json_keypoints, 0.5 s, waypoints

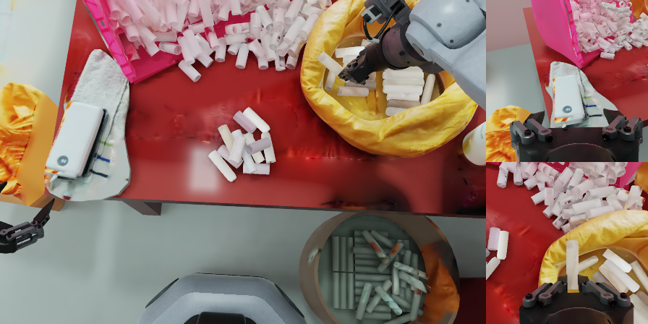R 581 -229 108, 21 26 -94, 76 -65 -1, 16. L 306 329 146, 79 -21 -57, -27 -96 -3, 90. Camera 176 -51 907, 26 1 -97, 5 -100 0
{"right": {"points": [555.3, -259.9, 221.1, 567.5, -217.2, 108.2, 594.7, -240.5, 108.0]}, "left": {"points": [210.4, 354.3, 214.3, 290.8, 276.5, 144.3, 320.7, 382.1, 147.4]}}

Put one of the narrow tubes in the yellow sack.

{"right": {"points": [567.3, -291.1, 202.5, 599.2, -266.0, 89.2, 607.3, -284.2, 89.2]}}
